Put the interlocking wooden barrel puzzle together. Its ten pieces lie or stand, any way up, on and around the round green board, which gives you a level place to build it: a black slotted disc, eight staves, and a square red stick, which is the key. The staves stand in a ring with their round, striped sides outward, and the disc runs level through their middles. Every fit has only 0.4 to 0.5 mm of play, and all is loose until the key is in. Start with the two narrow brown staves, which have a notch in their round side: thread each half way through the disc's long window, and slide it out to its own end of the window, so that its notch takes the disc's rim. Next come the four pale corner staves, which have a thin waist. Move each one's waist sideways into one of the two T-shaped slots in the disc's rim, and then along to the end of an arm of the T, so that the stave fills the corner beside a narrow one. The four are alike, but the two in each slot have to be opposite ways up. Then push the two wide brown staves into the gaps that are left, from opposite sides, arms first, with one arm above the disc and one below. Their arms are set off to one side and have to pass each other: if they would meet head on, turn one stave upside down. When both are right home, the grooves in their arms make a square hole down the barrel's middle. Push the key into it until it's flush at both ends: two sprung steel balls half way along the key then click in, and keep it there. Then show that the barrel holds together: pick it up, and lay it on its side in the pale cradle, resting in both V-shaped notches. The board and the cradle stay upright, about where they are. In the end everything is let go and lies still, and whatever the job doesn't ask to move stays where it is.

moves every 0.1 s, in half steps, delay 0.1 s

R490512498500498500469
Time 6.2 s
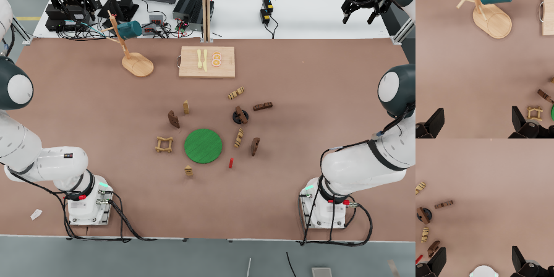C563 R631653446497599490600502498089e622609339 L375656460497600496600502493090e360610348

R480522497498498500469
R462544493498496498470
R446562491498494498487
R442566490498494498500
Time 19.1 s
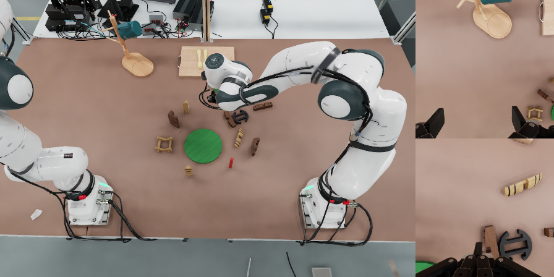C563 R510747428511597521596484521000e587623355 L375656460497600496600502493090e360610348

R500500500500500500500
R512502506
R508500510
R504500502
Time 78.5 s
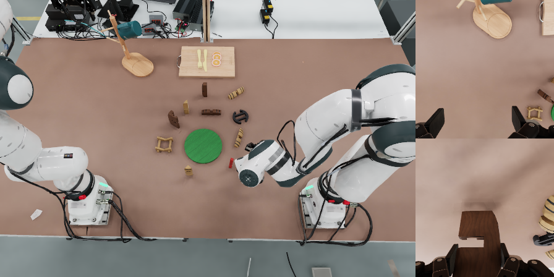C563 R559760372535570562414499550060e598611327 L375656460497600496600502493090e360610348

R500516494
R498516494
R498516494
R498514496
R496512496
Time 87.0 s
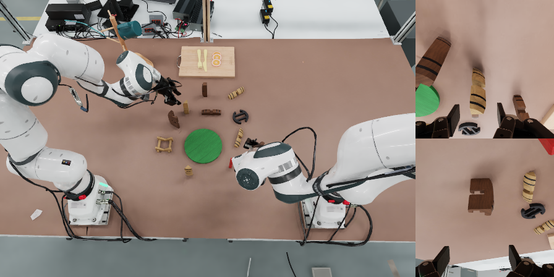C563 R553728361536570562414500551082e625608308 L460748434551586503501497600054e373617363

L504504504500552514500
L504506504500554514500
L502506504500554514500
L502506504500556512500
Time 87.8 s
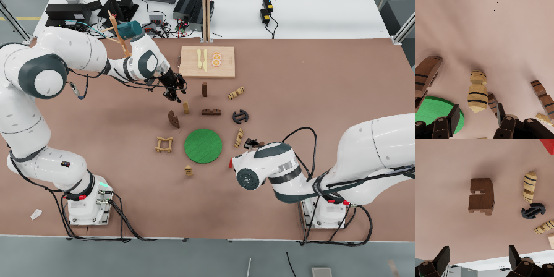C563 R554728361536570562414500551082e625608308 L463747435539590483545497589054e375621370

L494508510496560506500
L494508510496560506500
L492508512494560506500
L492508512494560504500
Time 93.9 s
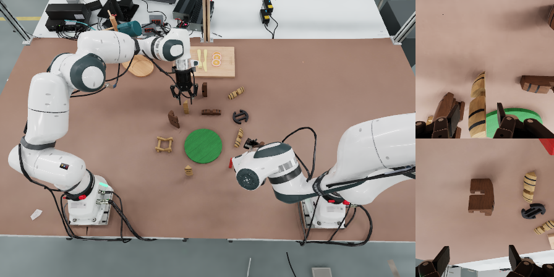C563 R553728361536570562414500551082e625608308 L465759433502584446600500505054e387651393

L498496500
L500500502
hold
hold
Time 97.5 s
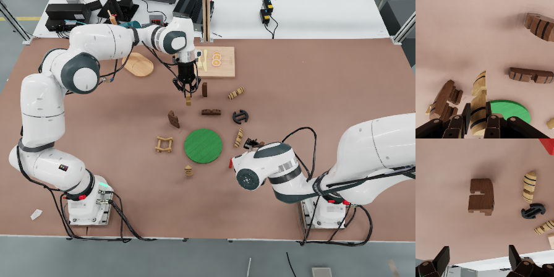C563 R553728361536570562414500551082e625608308 L470742434499591459599506510024e388640385

L468446485555490533490
L466456487555490531490
L468468489555488527490
L468474489555488525490
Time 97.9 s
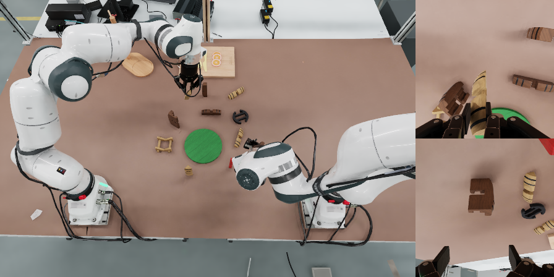C563 R553728361536570562414500551082e625608308 L470733432486598485597517518024e389629373

L470484489555488523490
L470490489555490523490
L472500489557490521490
L474506491557490519490
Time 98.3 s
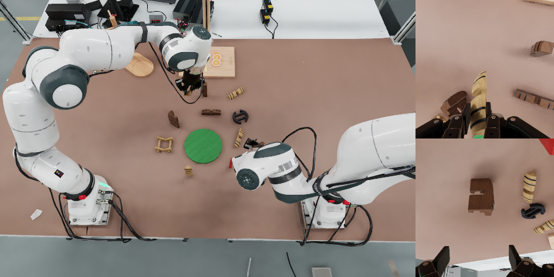C563 R553728361536570562414500551082e625608308 L470732430475597508593521528024e391625365

L476516491558490516490
L478522493556492515490
L480532493556492513490
L480540495556494511490
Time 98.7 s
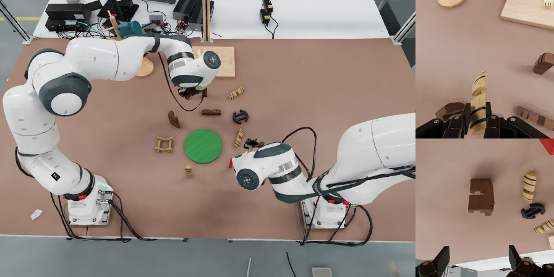C563 R553728361536570562414500551082e625608308 L470737428467589531590520539024e395624361

L484552496556494509490
L488564498554496507490
L492570500550498507490
L494572502546498505490
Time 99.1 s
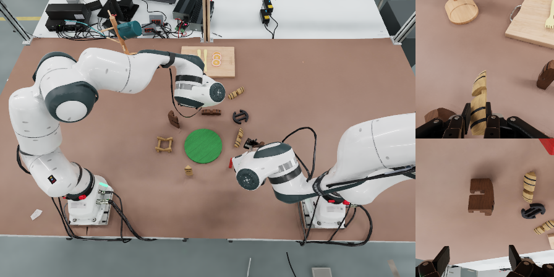C563 R553728361536570562414500551082e625608308 L469744427462578550588514545024e399626358

L494568504542498505490
L492560506540498505490
L492554508538500505490
L494550510536500505490
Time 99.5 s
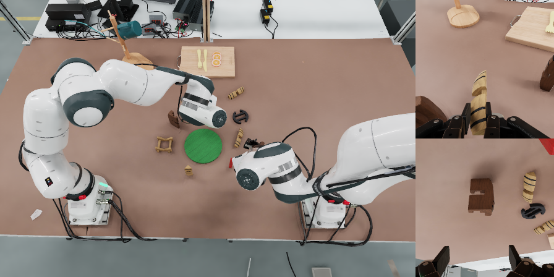C563 R553728361536570562414500551082e625608308 L468758426460566563587506549024e408633358

L498528512528500503490
L500524512522500503490
L502520514520502501490
L502516516518502502490
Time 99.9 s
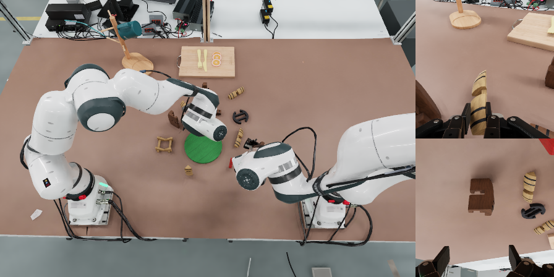C563 R553728361536570562414500551082e625608308 L468764425458560568587504550024e414639358

L500516514516502502490
L500514512514502502490
L502510510512502500490
L502508510510502500490
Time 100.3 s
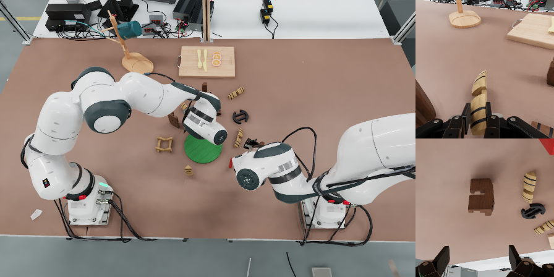C563 R553728361536570562414500551082e625608308 L468769426458558570586502550024e416642359

L500504510510502500490
L500502510510504500490
L500504510510504500490
L500502508510504500490
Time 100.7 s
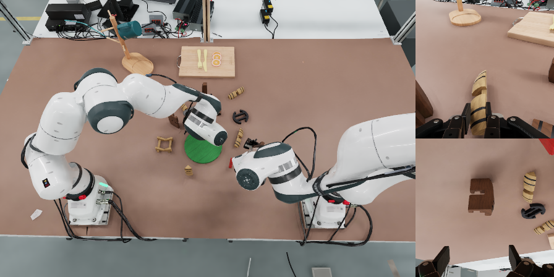C563 R553728361536570562414500551082e625608308 L468771426458557570586502551024e417644360

L502498508508504500490
L502494508508504500490
L502492508508504500490
L502490508508504500490
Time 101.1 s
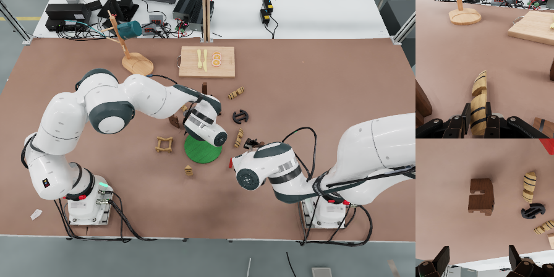C563 R553728361536570562414500551082e625608308 L468772426458557570586502551024e418644360

L502492508508504500490
L500492506508502500490
L496494502
L496496498
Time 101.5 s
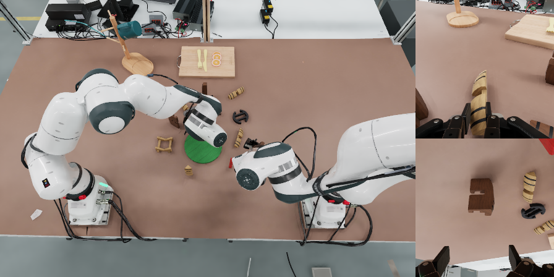C563 R553728361536570562414500551082e625608308 L468771428459555572587500549024e418645360

L496498498
L496500498
hold
hold
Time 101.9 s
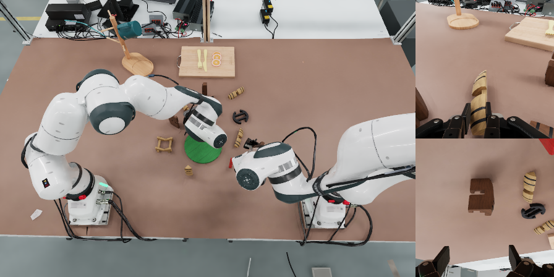C563 R553728361536570562414500551082e625608308 L468771427459554573587500549024e418645359

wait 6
L500502500
L500506500498500502490
L500510500
L500516500
L500520500496500504490
L502520500
L502518502
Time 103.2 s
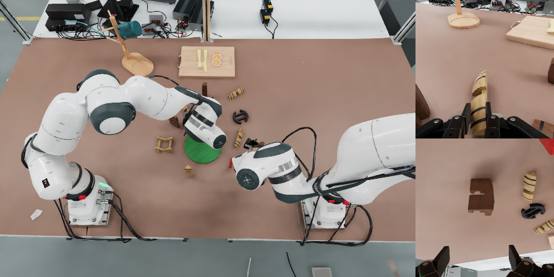C563 R553728361536570562414500551082e625608308 L467772427458554573587501549024e418645360

L504512504
L506510504
L508506506
L508506506
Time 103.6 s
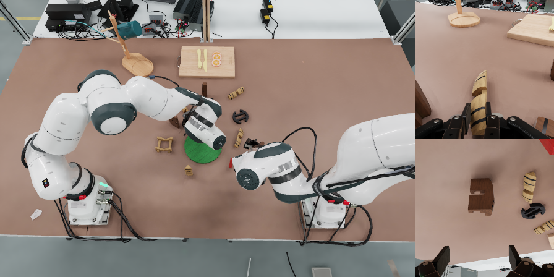C563 R553728361536570562414500551082e625608308 L467773427458554573587501549024e419646360

L508506506
L506506504
L504506502
hold
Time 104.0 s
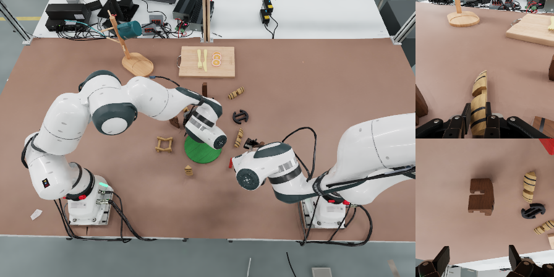C563 R553728361536570562414500551082e625608308 L468774427458554573587501550024e419646360

hold
hold
hold
hold
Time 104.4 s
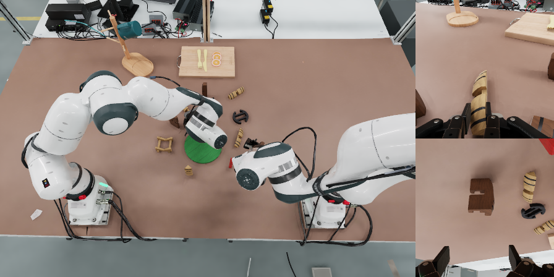C563 R553728361536570562414500551082e625608308 L468774428458554573587502549024e419647360

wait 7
L498502498
L498502498
L498502498498500500531
L498502498498500500531
L498502498498500500531
L498502498500500500521
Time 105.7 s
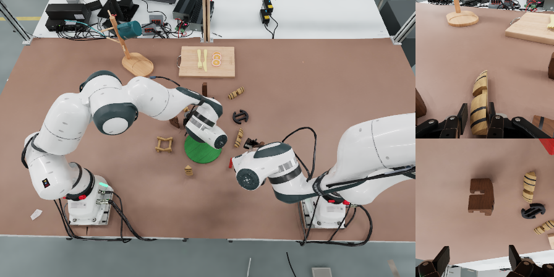C563 R553728361536570562414500551082e625608308 L468774427458555572587502549040e419647360

L498502500500500500508
L500502500
L500500500
L500500500
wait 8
L504496494
L506492488
L515482474
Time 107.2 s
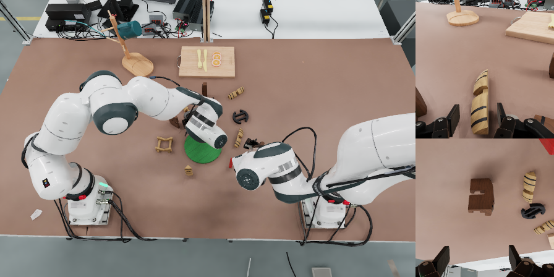C563 R553728361536570562414500551082e625608308 L468774427457555572587503549055e419647360

L521470461
L525452449502502500500
L526436441502504500500
L520424431502508500500
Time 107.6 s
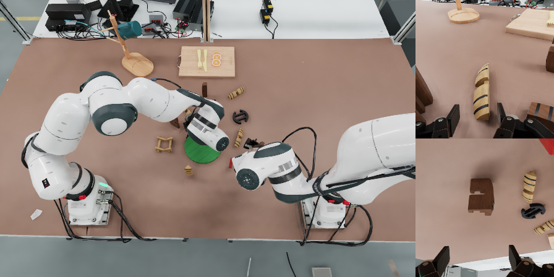C563 R553728361536570562414500551082e625608308 L471773422458556571587503549055e419646359

L508416426502512502500e475434445
L496424436504510502500e471436449
L488422434504512502500
L484420434504512502500
